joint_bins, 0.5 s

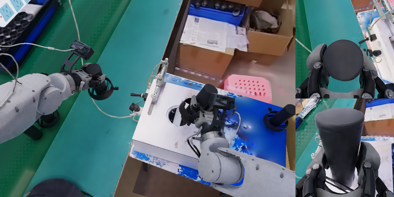R joints 32 -58 -33 -124 75 40 -46, 506 -15 297, 92 34 -18, 26 -90 -34, 53. L joints 96 60 -70 -115 -46 -18 5, 492 362 316, 80 -21 -56, -26 -97 0, 52. Camera 116 56 911, 48 15 -87, 30 -95 0

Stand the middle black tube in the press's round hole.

135 95 104 136 95 122 119 23 142 117 140 153 125 130 126 24
